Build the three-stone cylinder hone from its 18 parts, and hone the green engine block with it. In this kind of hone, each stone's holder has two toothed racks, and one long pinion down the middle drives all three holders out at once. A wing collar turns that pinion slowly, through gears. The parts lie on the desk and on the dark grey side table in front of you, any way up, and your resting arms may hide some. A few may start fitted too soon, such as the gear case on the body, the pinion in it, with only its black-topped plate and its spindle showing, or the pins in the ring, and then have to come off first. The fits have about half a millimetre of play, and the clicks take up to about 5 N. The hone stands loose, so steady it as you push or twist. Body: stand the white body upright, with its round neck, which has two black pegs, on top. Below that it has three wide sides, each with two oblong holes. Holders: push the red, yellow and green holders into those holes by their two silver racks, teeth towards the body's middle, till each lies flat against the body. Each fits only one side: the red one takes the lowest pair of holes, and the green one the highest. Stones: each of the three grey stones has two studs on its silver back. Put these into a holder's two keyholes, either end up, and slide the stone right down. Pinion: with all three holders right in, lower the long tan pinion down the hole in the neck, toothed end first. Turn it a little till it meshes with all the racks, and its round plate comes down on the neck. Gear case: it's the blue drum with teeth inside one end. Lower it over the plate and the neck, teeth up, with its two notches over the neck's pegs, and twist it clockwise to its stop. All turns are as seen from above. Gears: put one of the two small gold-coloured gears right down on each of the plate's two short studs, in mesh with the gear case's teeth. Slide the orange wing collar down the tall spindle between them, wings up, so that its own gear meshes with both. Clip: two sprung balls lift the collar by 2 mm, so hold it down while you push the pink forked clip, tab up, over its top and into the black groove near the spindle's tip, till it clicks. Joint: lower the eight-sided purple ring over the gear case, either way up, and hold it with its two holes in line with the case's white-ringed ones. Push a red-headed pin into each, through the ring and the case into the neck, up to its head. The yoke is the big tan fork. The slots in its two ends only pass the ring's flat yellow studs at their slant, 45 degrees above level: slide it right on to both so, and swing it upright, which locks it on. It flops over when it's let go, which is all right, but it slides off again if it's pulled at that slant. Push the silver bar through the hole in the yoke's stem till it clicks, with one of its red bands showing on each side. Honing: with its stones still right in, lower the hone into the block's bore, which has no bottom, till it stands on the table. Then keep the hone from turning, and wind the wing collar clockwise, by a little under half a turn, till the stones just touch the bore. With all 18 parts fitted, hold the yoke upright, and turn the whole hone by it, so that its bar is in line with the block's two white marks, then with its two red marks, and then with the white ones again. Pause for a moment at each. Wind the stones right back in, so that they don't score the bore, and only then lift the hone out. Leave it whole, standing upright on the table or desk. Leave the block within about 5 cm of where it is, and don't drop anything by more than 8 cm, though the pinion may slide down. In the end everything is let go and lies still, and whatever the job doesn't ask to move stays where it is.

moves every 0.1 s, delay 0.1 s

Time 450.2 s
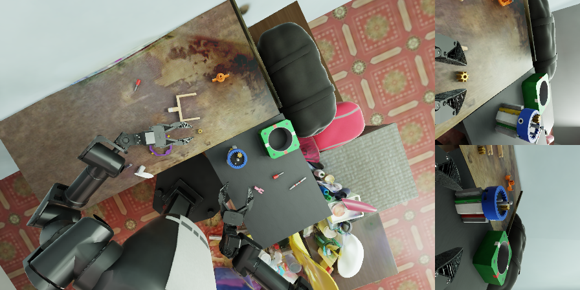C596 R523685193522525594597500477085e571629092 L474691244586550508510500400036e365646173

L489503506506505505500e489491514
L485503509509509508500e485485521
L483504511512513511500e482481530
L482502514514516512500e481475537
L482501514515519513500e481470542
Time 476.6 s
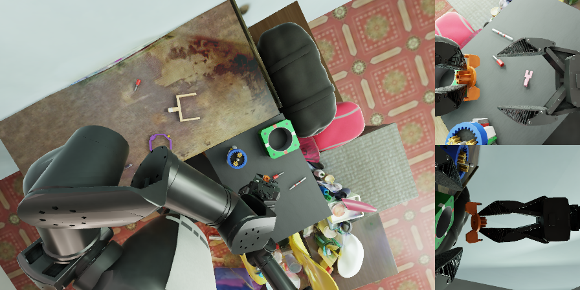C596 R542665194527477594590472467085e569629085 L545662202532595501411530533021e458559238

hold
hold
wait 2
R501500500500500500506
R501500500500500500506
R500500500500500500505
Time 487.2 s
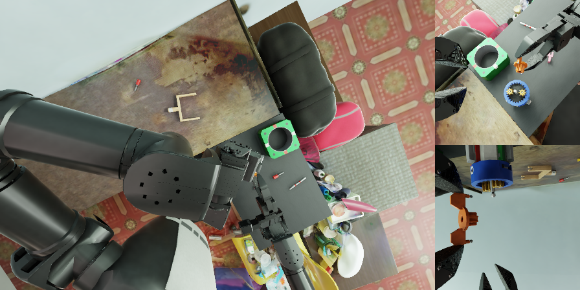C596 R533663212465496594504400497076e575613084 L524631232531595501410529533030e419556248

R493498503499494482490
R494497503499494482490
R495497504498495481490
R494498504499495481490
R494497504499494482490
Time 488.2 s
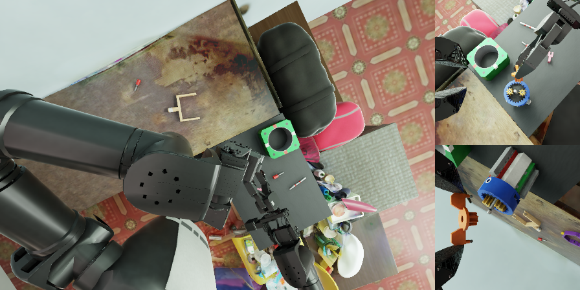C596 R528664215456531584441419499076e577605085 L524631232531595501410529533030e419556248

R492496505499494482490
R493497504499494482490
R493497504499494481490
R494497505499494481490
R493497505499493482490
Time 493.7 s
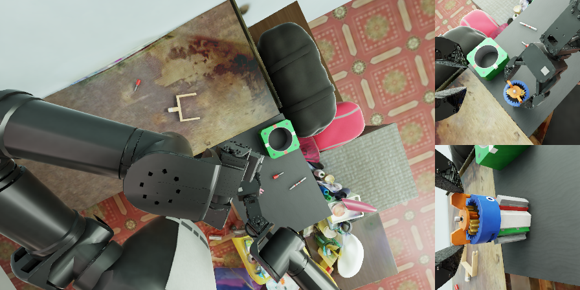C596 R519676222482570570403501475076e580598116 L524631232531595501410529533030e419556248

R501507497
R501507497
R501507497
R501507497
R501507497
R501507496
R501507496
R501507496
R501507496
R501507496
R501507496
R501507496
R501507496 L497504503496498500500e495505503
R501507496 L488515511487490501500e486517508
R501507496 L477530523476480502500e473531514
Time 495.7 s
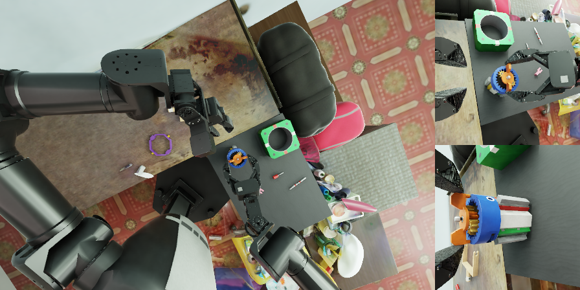C596 R519676222482569570403501475076e580598116 L503655245538583458410521461030e397580253

R501507496 L456546514474473504500e463533486
R501507496 L471529507484483502500e477519490
R501507496 L487512503494493501500e491507495
R501507496 L498502501
R501507496
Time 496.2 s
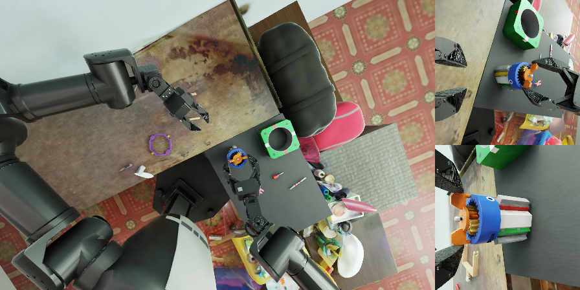C596 R519676222482569570403501475076e580598116 L488671250550570448428500430030e383592249

R501507496
R501507496
R501507496
R501507496
R501507496
R501507496
R501507496
R501507496
R501507496
R501507496
R501507496
R501503498
R500500500500500500490
R500500500500500500514
R500500500500500500510
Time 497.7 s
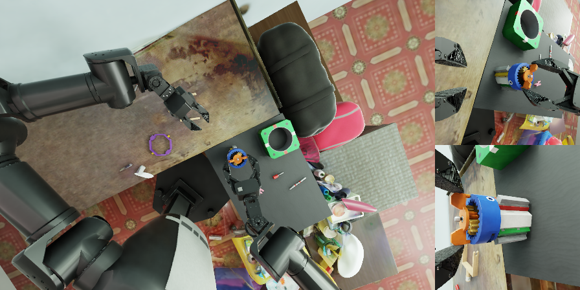C596 R519676222482569570403501475076e580598116 L488671250550570449428500430030e384592249

R500500499500500500508
hold
hold
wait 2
R500497497
R501494494
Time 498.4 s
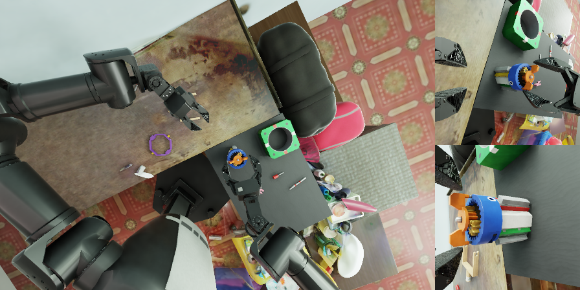C596 R519676222482569570403500475085e580598115 L488671250550570449428500430030e384592249

R503490492
R504488491
R506490487499497499500
R508493484498495498500
R514498483496493496500
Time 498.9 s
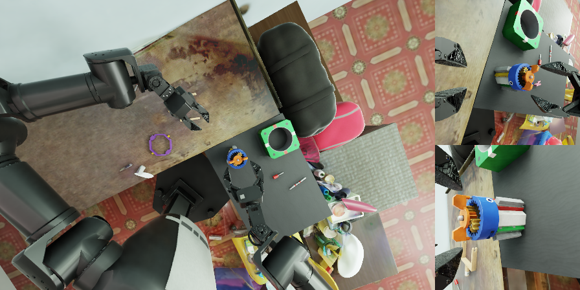C596 R521673215481571568404500472085e581595109 L488671250550570449428500430030e384592249

R515504480494490495500
R520509478493488494460
R523512477492488493460
R516507487495494495460
R514506487496493496463
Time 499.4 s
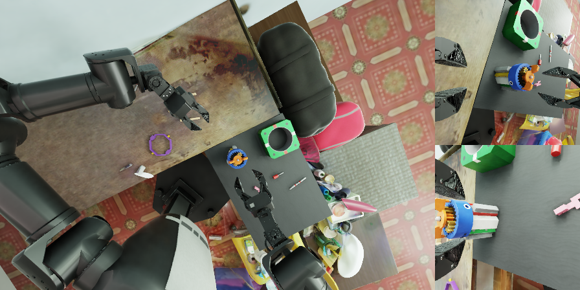C596 R528677204476581554411504454053e581590103 L488671250550570449428500430030e384592249

R518512478493487494477
R515508486495493496487
R515507487495493496500
R518512479492488494500
R515508487495493496500
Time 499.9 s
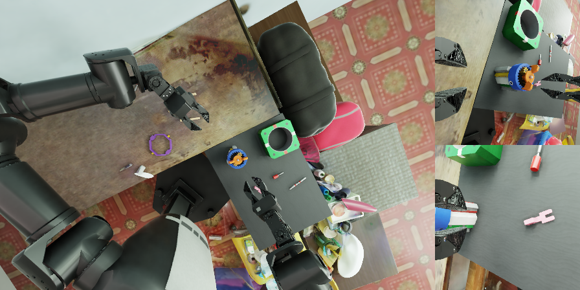C596 R534683194473588540422505438024e581588101 L488671250550570449428500430030e384592249

R513508486495493496500
R516511480493489495500
R513508485495492496500
R512506489496494496500
R511506488496493496500
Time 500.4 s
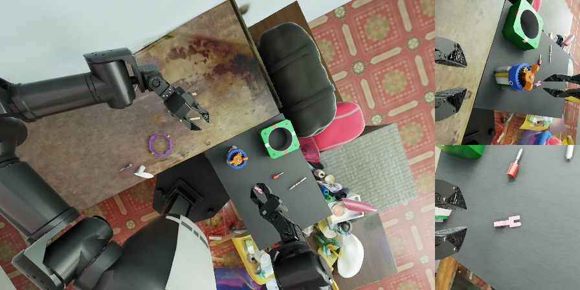C596 R540688186475593527433503426024e580587101 L488671250550570449428500430030e384592249

R510506488496494497500
R508505491496495498500
R507504493497496498500
R505502497
R504501497499499499500
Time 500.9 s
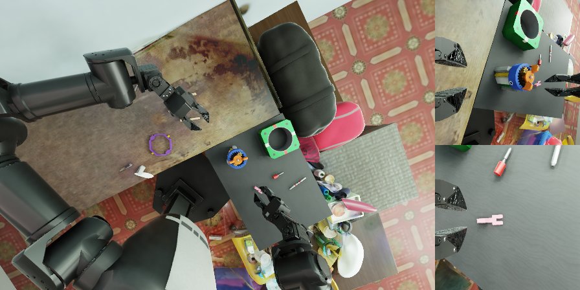C596 R544691180477596518440501420024e580585101 L488671250550570449428500430030e384592249

R504501497499498499500
R504501497499498499500
R504501497499498498500
R505501497499498498500
R503502496498497499500
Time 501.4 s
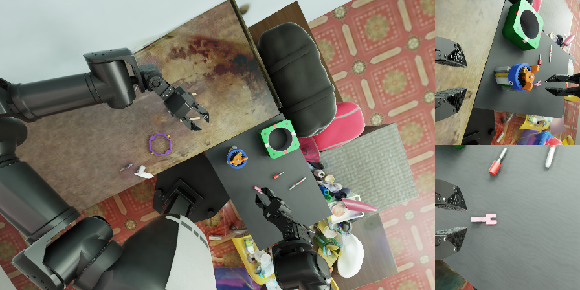C596 R546692178478596516443501418024e580585101 L488671250550570449428500430031e384592249

R502501498
R502499501
R502499502
R502499501
R502499501
R502499501
R502499501
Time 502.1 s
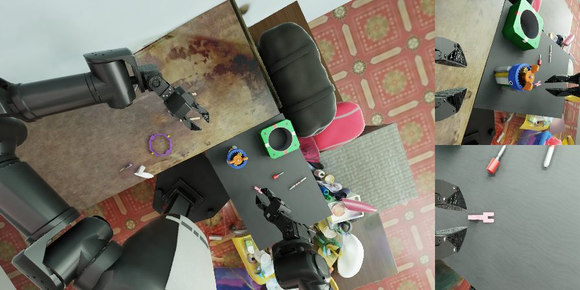C596 R546692177478597514445499417024e580585102 L488671250550570449428500430031e384592249

hold
hold
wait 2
R498508502
R497516503
R494521502
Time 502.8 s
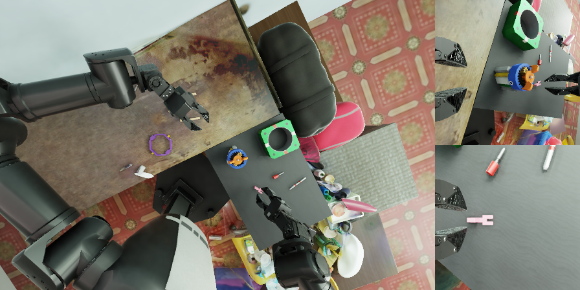C596 R547694178479597514445500417024e580585103 L488671250550570449428500430031e384592249

R494522502
R494520501
R495517500
R497510499499501500476
R498504499499501500476
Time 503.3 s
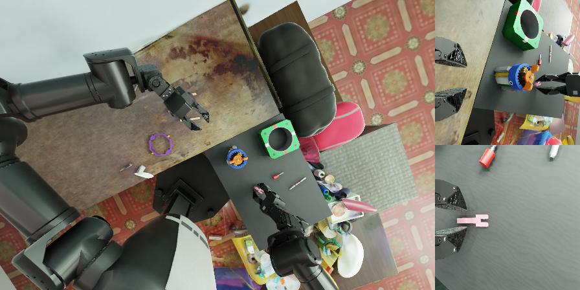C596 R545703180479597514444500417020e581589108 L488671250550570449428500430031e384592249

R498500500500500500485
R499500501500500500493
R499500500500500500493
R499500500500500500493
R499494500
R499487500
R499481501
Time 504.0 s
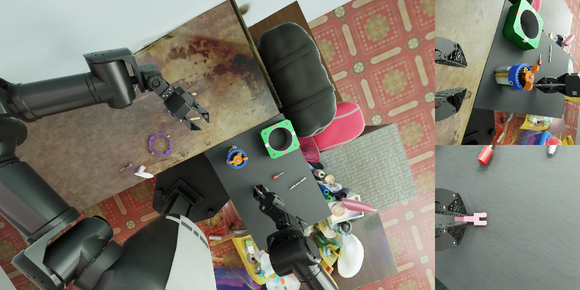C596 R544702179479597513444499417008e581589108 L488671250550570449428500430031e384592249

R500478502
R500486502
R501494502
hold
hold
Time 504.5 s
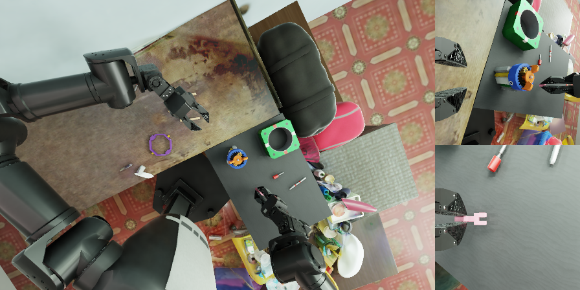C596 R544696180479597514444499417008e581586107 L488671250550570449428500430031e384592249

Le502500501
L503500500499503501500e509499505
L507500500497507502500e520500510
L514500498496510501500e529502514
L521500495495511500500e537507515
L527501488493513499500e543514515
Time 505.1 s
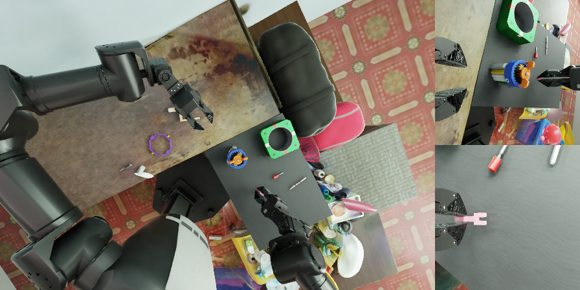C596 R544696180479597514444499417008e581586106 L492670250543568440421496439031e393593253

L533502481491515497500e549522513
L537503473488516495500e551531509
L537504467486515493500e550539503
L535505465485512492500e546543497
L530505465484510491500e540544491
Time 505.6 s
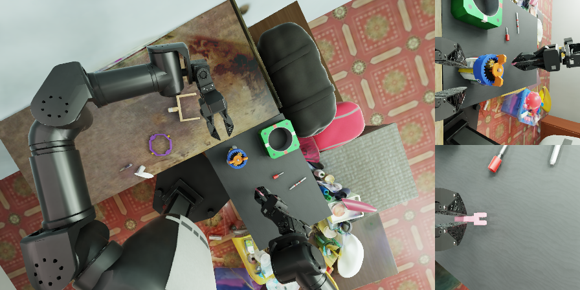C596 R544696180479597514444499417008e581586106 L508670237529551419407494464031e416606257

L525506468485508491500e533543487
L519507473487505493500e526538486
L513505480489502494500e517529487
L507503488493501496500e510517492
L502502495e504507496
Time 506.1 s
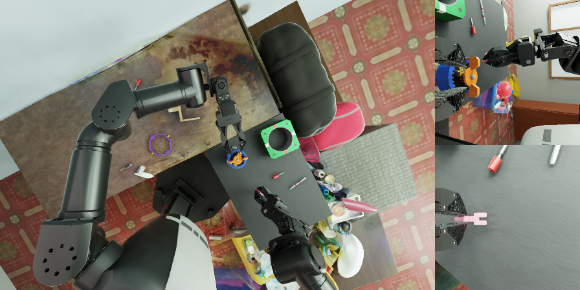C596 R544696180479597514444499417008e581586106 L518672223524527407403500475031e430624252

hold
hold
hold
hold
L499501500500500501540
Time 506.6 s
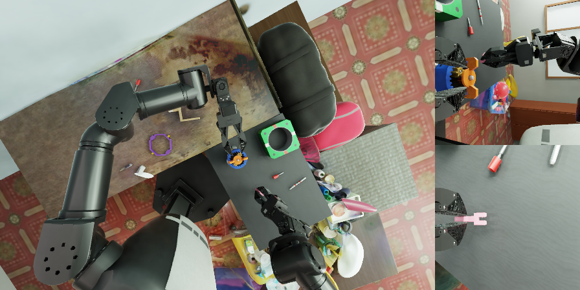C596 R544696180479597514444499417008e581586106 L519672223524526406403500475031e431625251

L500501500500500501540
L500500500500500500540
L500500500500500500533
L500500500500500500522
L500500500500500500512
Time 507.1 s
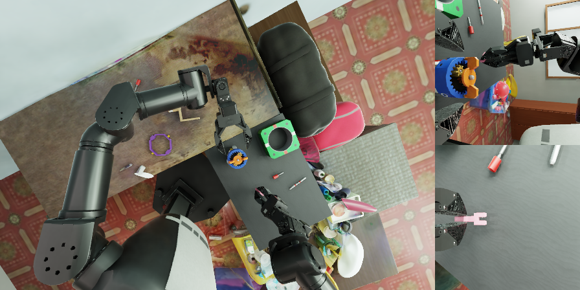C596 R544696180479597514444499417008e581586106 L519672223524526406403500475083e431625251

hold
hold
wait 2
L501501495
L502502490
L502502491
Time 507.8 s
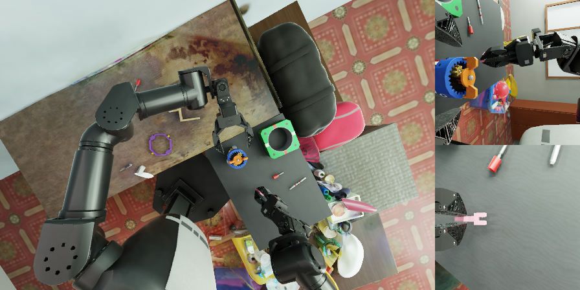C596 R544696180479597514444499417008e581586106 L519672221524526406403500475092e431625251

L501503492
L501503491
L501503490
L501503492
L501502495
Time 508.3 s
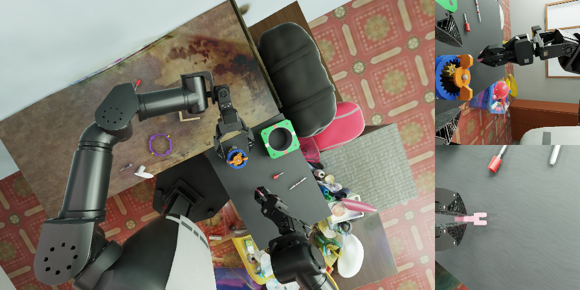C596 R544696180479597514444499417008e581586106 L520673217524526406403500475092e430625251

L501502495
L501502494
L501503494
L501503495
L501502495
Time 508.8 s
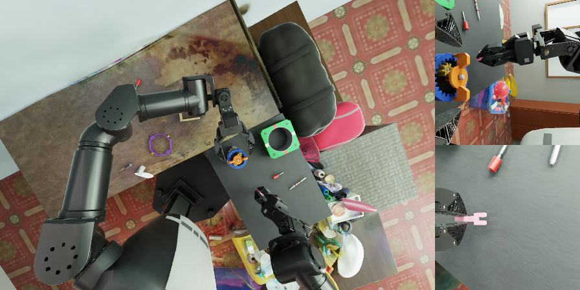C596 R544696180479597514444499417008e581586106 L521674214524526406403500475091e430626251

L501501495
L501502496
L501502496
L501502496
L501502496
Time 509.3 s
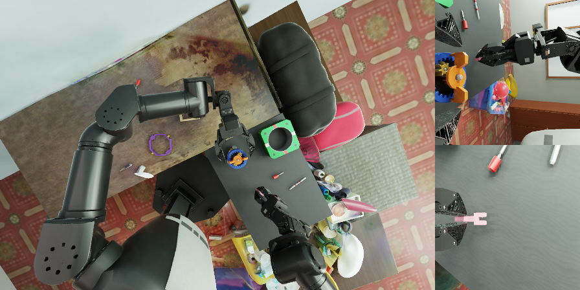C596 R544696180479597514444499417008e581586106 L521674213524526406403500475091e430626251

L501502496
L501501496
L501501496
L501501497500500500460
L500501498500500500460
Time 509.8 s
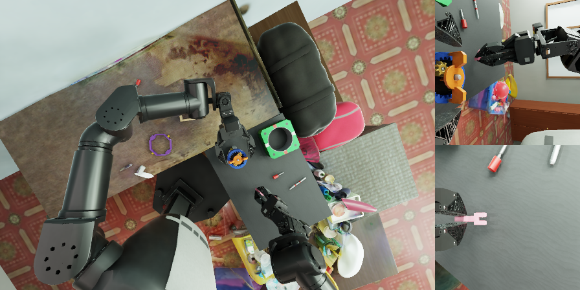C596 R544696180479597514444499417008e581586106 L521675211524526406403500475089e430626251

L500501499500500500460
L500501499500500500460
L500501499500500500460
L500501499500500500460
L500501500
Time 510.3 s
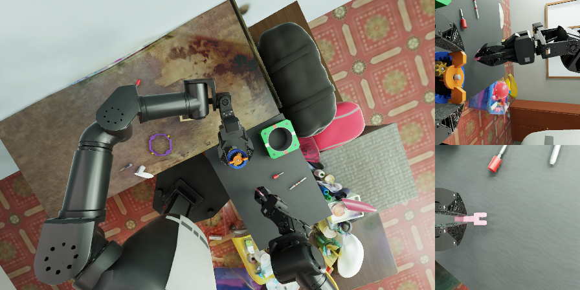C596 R544696180479597514444499417008e581586106 L521675211524526406403500475075e430626251

L500502500
L500503500
L500503500
L500503500
L499503500
L499504500
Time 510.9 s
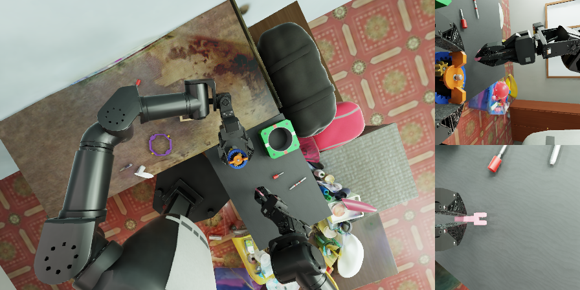C596 R544696180479597514444499417008e581586106 L522675211524526406403500475075e431627250

L499505500
L499505500
L499505500
L499505500
L499505500
L499505500
L499505500
L499505500
L499505500
L499505500
L499505500
L499505500
L499505500
L499505500
L499505500
R497488504500501500493 L499505500
R495476508500503500493 L499505500
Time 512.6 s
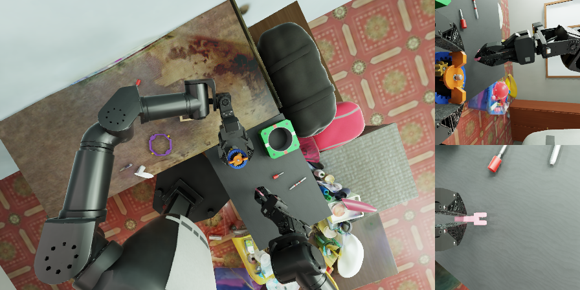C596 R544695179479597513443499418008e580585107 L522675211524525406403501475075e431627250

R493463515502504500493 L499505500
R493457518502504500493 L499505500
R492452521502505499493 L499505500
R491451523502506499493 L499505500
R489458530502509499493 L499505500
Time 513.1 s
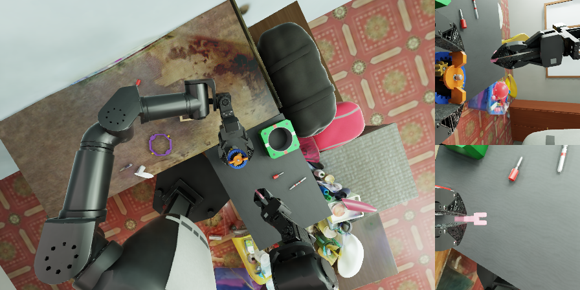C596 R540676185480597514436498423008e579578110 L522675211524525406403501475075e431627250

R488466535502511499493 L499505500
R485478536501511500493 L499505500
R484487536501512500493 L499505500
R485494530501510500493 L499505500
R485497529501510500493 L499505500
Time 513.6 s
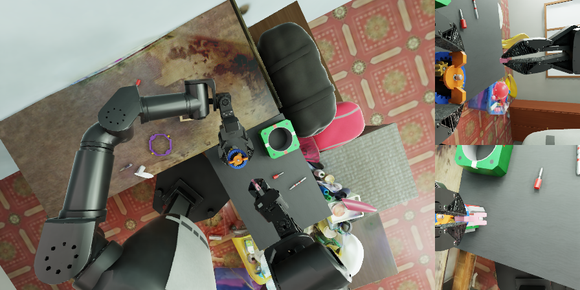C596 R533664200484597519422500438008e575571126 L522675211524525406403501475075e431627250

R484499532500512500493 L499505500
R484501532500512500493 L499505500
R485501531500512500493 L499505500
R485501531500512500493 L499505500
R486500532500512499493 L499505500
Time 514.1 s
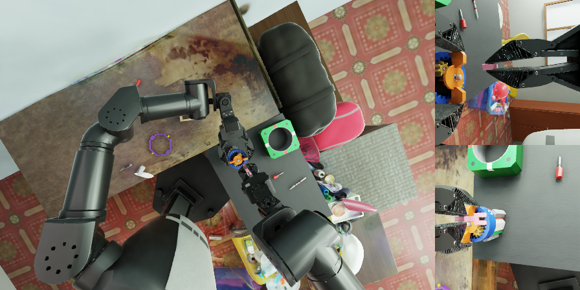C596 R524664216488597523410500455008e567569142 L522675211524525406403501475075e431627250

R487502529500511499493 L499505500
R489503526500510500493 L499505500
R492503520500508500493 L499505500
R494506516500506500493 L499505500
R494508512500505500493 L499505500
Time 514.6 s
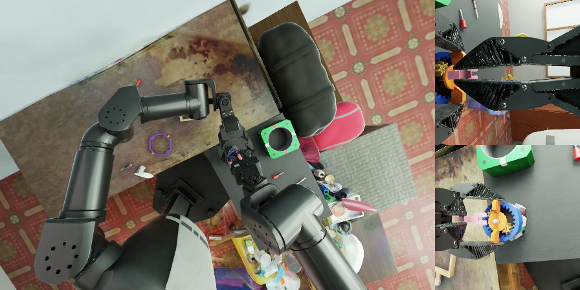C596 R518664228492597524404500471008e559568153 L522675211524525406403501475075e431627250

R496508508500504500493 L499505500
R498509503e502514505 L499505500
R500509501e505516502 L499505500
R498508500 L499505500
R499506501 L499505500
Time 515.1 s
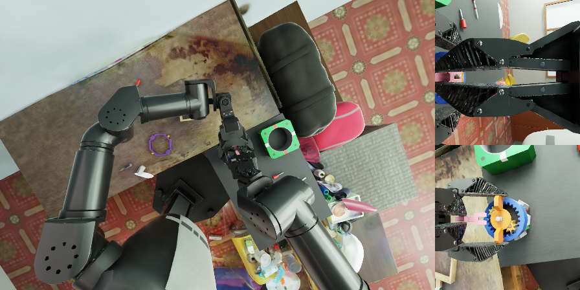C596 R517668231494597525403500475008e558572156 L522675211524525406403501475075e431627250

R499504501 L499505500
R499505499 L499505500
R500506499 L499505500
R500506499e504512501 L499505500
R500504499e503510501 L499505500
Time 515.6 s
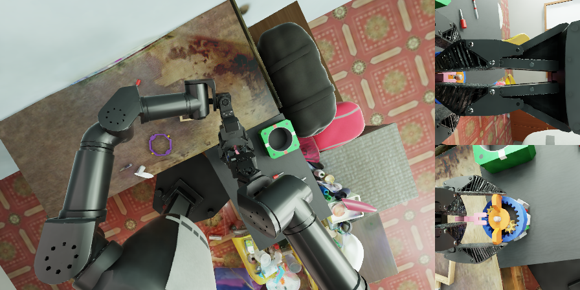C596 R517671231494597525403500475008e559574156 L522675211524525406403501475075e431627250

R498501501 L499505500
L499505500
L499505500
L499505500
L499505500
L499505500
L499505500
L499505500
L499505500
L499505500
L499505500
L499505500
R500502498500501500493 L499505500
R501504496 L499505500
